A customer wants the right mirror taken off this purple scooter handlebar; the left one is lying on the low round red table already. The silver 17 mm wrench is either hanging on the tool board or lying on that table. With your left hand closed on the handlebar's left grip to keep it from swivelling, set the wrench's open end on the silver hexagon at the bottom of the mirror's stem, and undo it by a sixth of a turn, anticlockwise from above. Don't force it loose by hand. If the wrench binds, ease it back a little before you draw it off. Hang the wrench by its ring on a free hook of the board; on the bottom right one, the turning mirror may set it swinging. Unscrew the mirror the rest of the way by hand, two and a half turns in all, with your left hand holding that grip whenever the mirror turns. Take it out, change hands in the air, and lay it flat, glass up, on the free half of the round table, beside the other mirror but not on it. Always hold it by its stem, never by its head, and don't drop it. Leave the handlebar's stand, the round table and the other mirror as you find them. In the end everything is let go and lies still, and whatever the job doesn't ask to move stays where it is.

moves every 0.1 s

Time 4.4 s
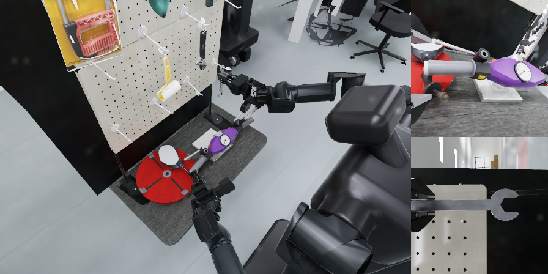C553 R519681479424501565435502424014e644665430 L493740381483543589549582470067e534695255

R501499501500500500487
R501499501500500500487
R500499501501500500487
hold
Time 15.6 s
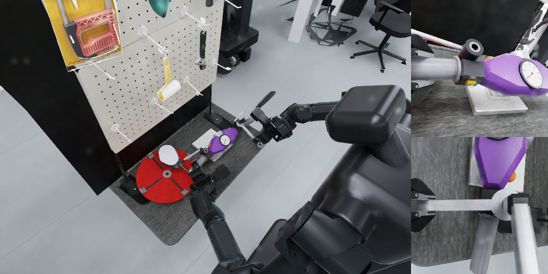C553 R563750437465587535563494578014e662676418 L491748401484542589549582470029e531699276

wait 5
R500499502501499500490
R501499503501498499490
R503499505502495498490
R505499507503493498490
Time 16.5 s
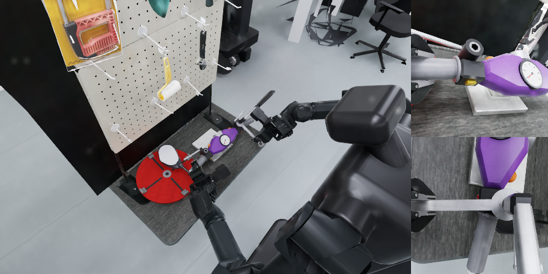C553 R564750438465587535560492580014e662675419 L491748401484542589549582470029e531699276

R507498511505490496490
R508498513506487495490
R508496517507484494490
R509495519508483493490
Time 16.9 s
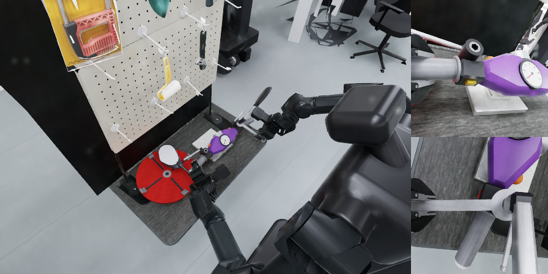C553 R568749444464587535540481589014e662670423 L491748401484542589549582470029e531699276

R508494521509482492490
R507493523509481492490
R505491524509481493490
R504490523509481493490
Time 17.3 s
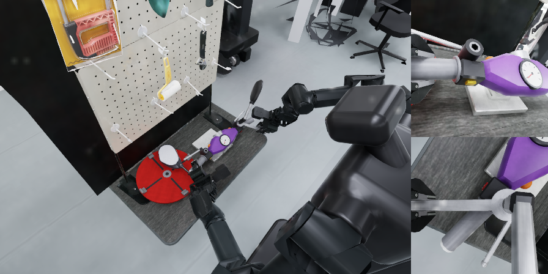C553 R570747453464587535512467594014e661664427 L491748401484542589549582470029e531699276

R501489523509481492490
R500489523509481492490
R498488523510481493490
R496488523510480493490
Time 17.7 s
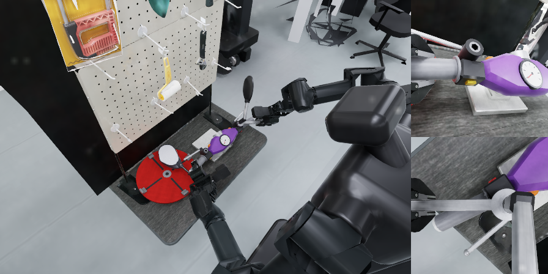C553 R570743462464587535481456588014e660658430 L491748401484542589549582470029e531699276

R494487522509480493490
R492487522509481493490
R492488519508484494490
R492489516507486494490
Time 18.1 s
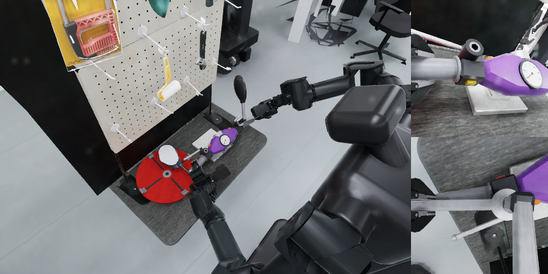C553 R568739469464587535454451574014e659653432 L491748401484542589549582470029e531699276

R494492512506490496490
R495494508504494498490
R497497505502497500490
R499498504
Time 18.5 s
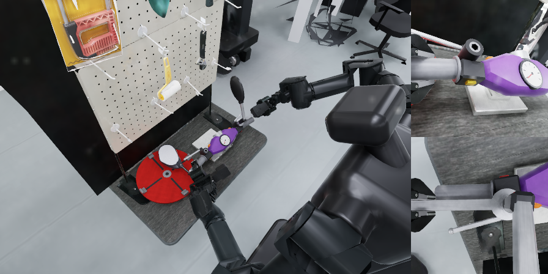C553 R566738471464587535447450569014e657652433 L491748401484542589549582470029e531699276

R499498503
R499498503
R499498503
R499498503
R499498503
R499498502
R501499501500504502490
R503501499500507503490
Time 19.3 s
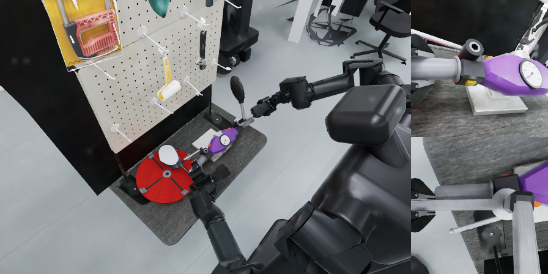C553 R567738471464586535449450570014e658652433 L491748401484542589549582470029e531699276

R506501503500504502490
R508500508
R514500512
R519501516
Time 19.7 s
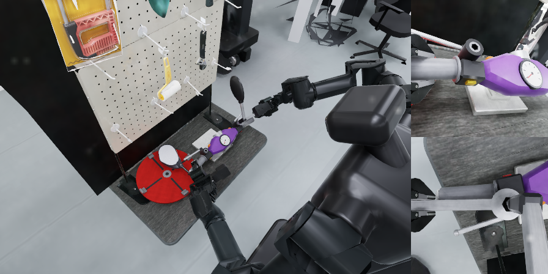C553 R569738472462586535452450572014e661651432 L491748401484542589549582470029e531699276

R522502518
R523502518
R529491504503499498490
R535478496506498496490
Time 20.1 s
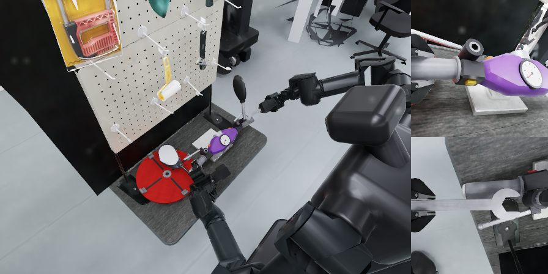C553 R576736477462584538452447570014e666649431 L491748401484542589549582470029e531699276

R536466481516491493490
R533458472526486491490
R515459465526484490490
R498463467523485490490
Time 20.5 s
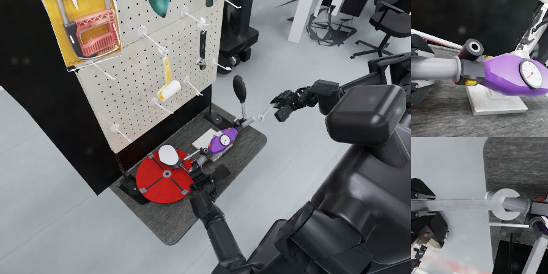C553 R587718470464572559435435540014e679642427 L491748401484542589549582470029e531699276

R494480478513491494490
R484482482512492495490
R485484489511494495490
R475478482514491495490
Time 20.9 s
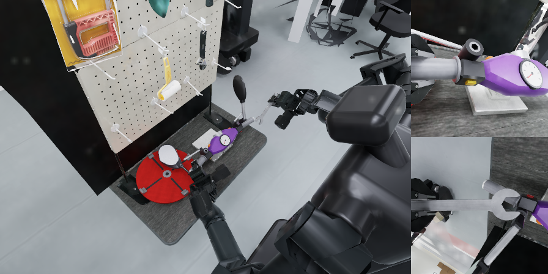C553 R580707462460561568427434516014e675644428 L491748401484542589549582470029e531699276

R484484489512494495490
R475478484515491495490
R468465481523488491490
R458458476526485491490
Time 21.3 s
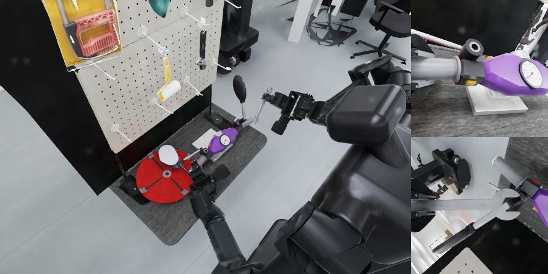C553 R569694456455546577420441488014e667647431 L491748401484542589549582470029e531699276

R458457478526485491490
R454465478527485491490
R450472477528484491490
R447486476528484490490
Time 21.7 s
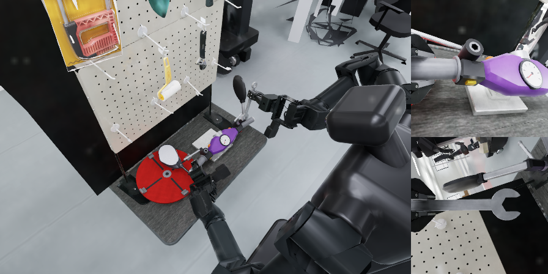C553 R547678445439518577422469445014e654648435 L491748401484542589549582470029e531699276

R446494476528485491490
R453500479523487492490
R461501483519489493490
R475501490513493495490
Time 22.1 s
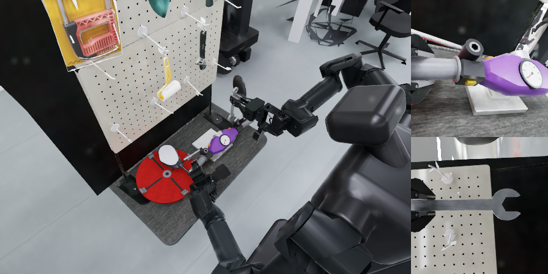C553 R529677437427501568432498427014e640648436 L491748401484542589549582470029e531699276

R485501493508496497490
R494502497503499499490
R499503499
R502503501
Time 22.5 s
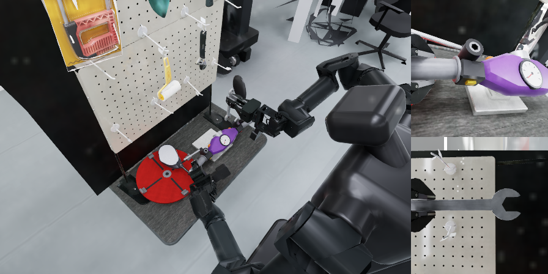C553 R526676436425499566434502425014e637648436 L491748401484542589549582470029e531699276

R502503501
R502503501
R501503501
R501503501
R501502500
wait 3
R492503499
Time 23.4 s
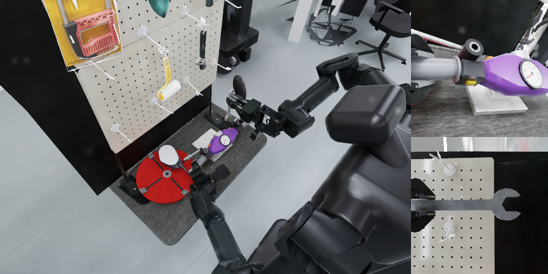C553 R526677436426499567433503426014e636649436 L491748401484542589549582470029e531699276

R484505498
R467508495500499499490
R454510494
R452509494
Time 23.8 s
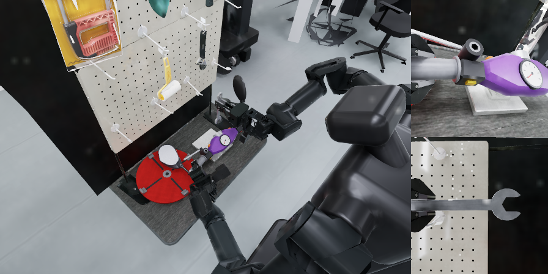C553 R515681435425500566434503425014e627651434 L491748401484542589549582470029e531699276

R456509496
R468505501
R478501503
R487499505
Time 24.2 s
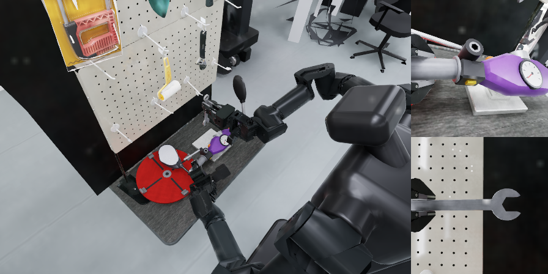C553 R501684435425500566434503425014e616655430 L491748401484542589549582470029e531699276

R492498503
R496498501
R498498500
R498499500
R499499500
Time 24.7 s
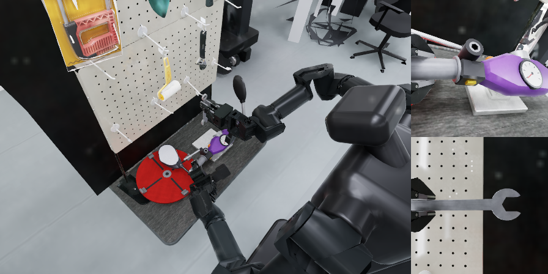C553 R500683436425500566434503425014e614655429 L491748401484542589549582470029e531699276

hold
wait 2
R497499501
R495499503499500500490
R495498505
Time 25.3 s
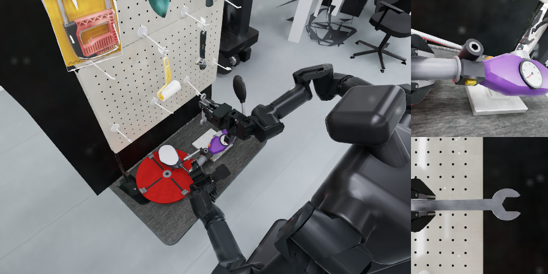C553 R498683436425501566434503425014e614655429 L491748401484542589549582470029e531699276

R495498505
R494499505
R495498505
R495499506
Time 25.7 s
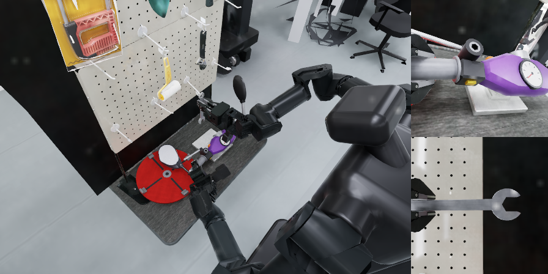C553 R496683438425501566434502425014e613655429 L491748401484542589549582470029e531699276

R495499506
R495499506
R495500506
R495500506
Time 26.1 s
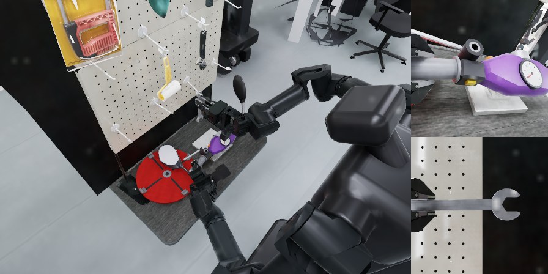C553 R494683440425501566434503425014e612655428 L491748401484542589549582470029e531699276

R496500505
R496499505
R496499506
R497499505
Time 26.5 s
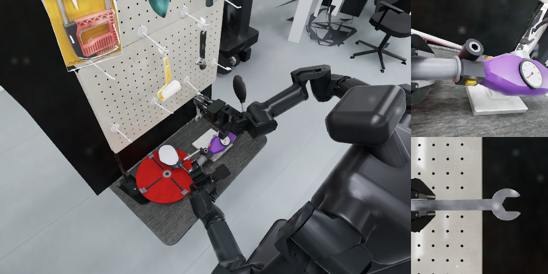C553 R493683442425501566434503425014e611655428 L491748401484542589549582470029e531699276

R498501503
R498504501
R499506501
R500507500
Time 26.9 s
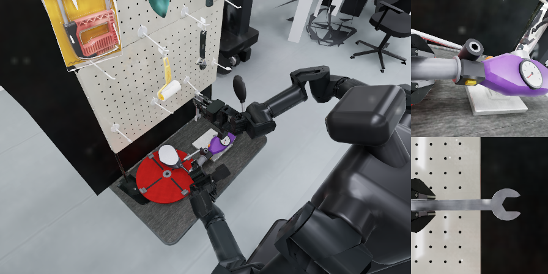C553 R492684443425500566434502425014e610656427 L491748401484542589549582470029e531699276

R501506500
R500500500
hold
R501500500
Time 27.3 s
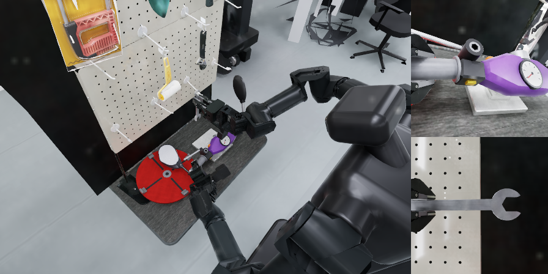C553 R492684443425500566434502425014e610656427 L491748401484542589549582470029e531699276

hold
hold
hold
hold
R500500500500500501523
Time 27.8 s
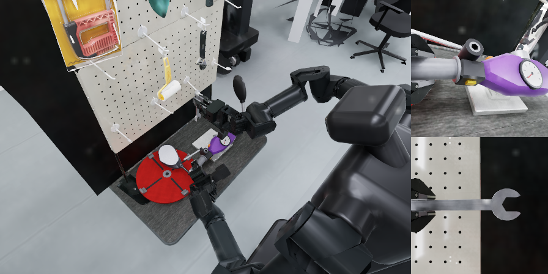C553 R492684443425501566434502425015e610656427 L491748401484542589549582470029e531699276

R500500500500500501523
R500501500500500500519
R500501500500500500506
hold
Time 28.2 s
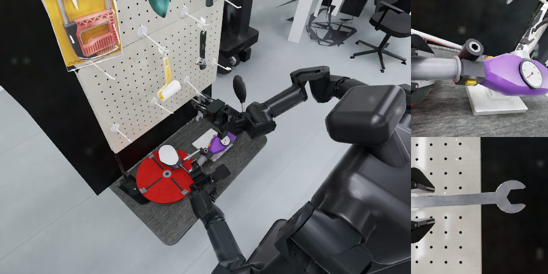C553 R492684443425500566434502425035e610656427 L491748401484542589549582470029e531699276

hold
hold
hold
R508500493
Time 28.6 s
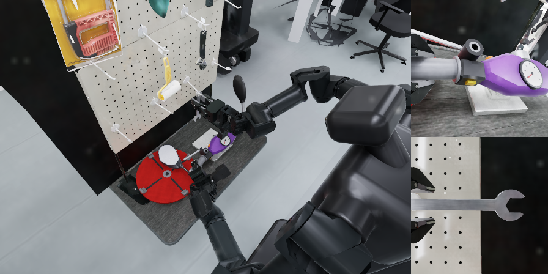C553 R492684443425500566434502425036e610656427 L491748401484542589549582470029e531699276

R515500486
R528502477498499500509
R537502471496498501509
R534504481480488506506
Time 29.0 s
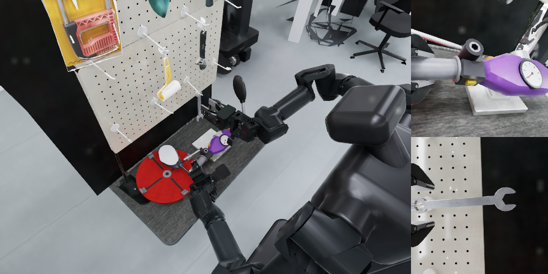C553 R503684432422503562438494422043e620656430 L491748401484542589549582470029e531699276

R527506493464479511500
R528503508459479512500
R527502508459479512500
R527501509456487508500
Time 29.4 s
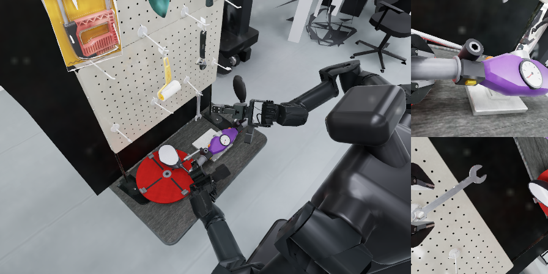C553 R513687432405517527468439428044e643654434 L491748401484542589549582470029e531699276

R528502509452492503500
R526499505452494502500
R526499507452496501500
R526502506453502497500
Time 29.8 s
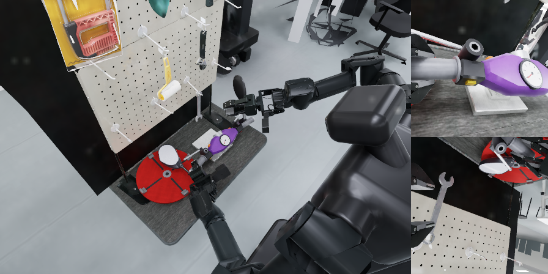C553 R523690432404527503473405486044e658649433 L491748401484542589549582470029e531699276

R526505508454508493500
R525507502454509492500
R525508502454510492500
R525509502457516490500
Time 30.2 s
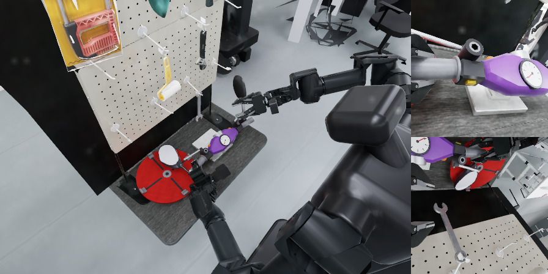C553 R532693433407536494466418546044e665647432 L491748401484542589549582470029e531699276

R526510502458520487500
R525509498459522487500
R523509501462524487500
R520508502465528487500
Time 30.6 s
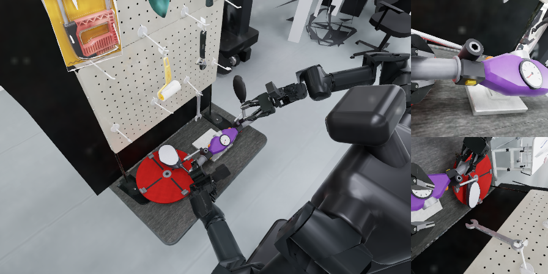C553 R544699434416554500484476596044e671644430 L491748401484542589549582470029e531699276

R518508505469532487500
R515508506473534487500
R513509509475536487500
R509510512481540488500
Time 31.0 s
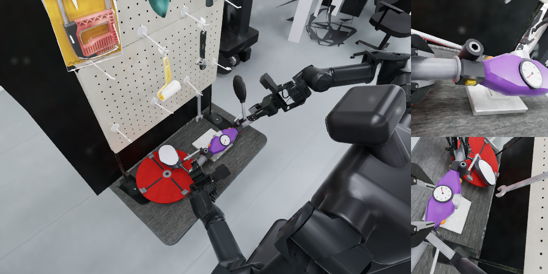C553 R551704438433572517538513592044e669645431 L491748401484542589549582470029e531699276

R508512514487544488500
R504516511488542488500
R502518511488540489500
R493518514493522494500
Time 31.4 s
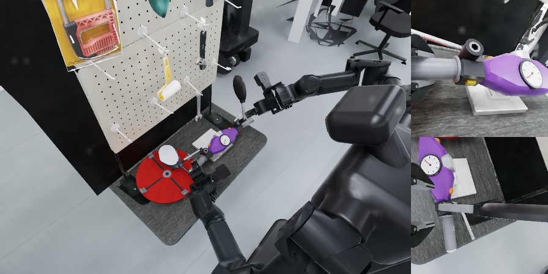C553 R553711444463586536583514553044e659653432 L491748401484542589549582470029e531699276

R485519515498505499500
R489514516
R492510509
R496504504
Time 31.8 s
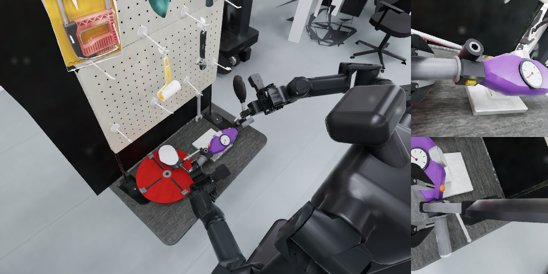C553 R550717449464586536585514551044e654656432 L491748401484542589549582470029e531699276

R498500501
R499498501
R499498501
R499498501
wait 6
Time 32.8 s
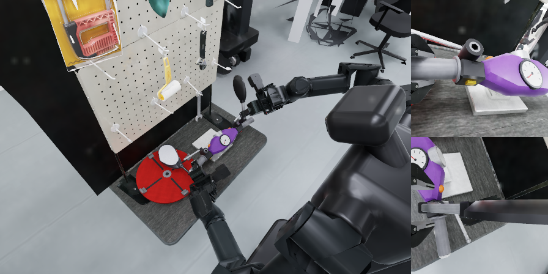C553 R549716449464586536585514551044e654656432 L491748401484542589549582470029e531699276

R495503510499501500490
R489506519498502500490
R490507516499502501487
R493506507500500501492
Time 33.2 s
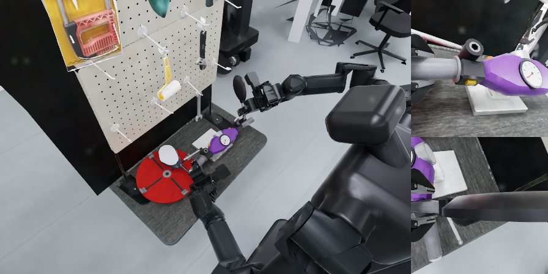C553 R546718454464586535586516549032e650657432 L491748401484542589549582470029e531699276

R498505502500500500478
R500503500500500499481
R500502499500500500487
R500502499
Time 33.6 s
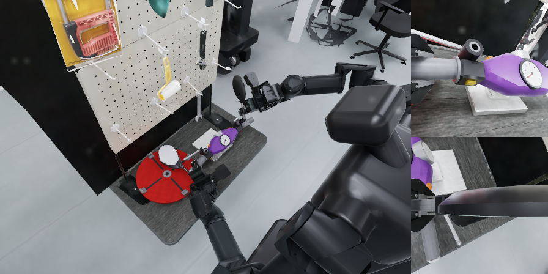C553 R546719455464586535586515549013e650657432 L491748401484542589549582470029e531699276

hold
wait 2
R498501498503492497500
R496500496506485494500
R494500494511473489500
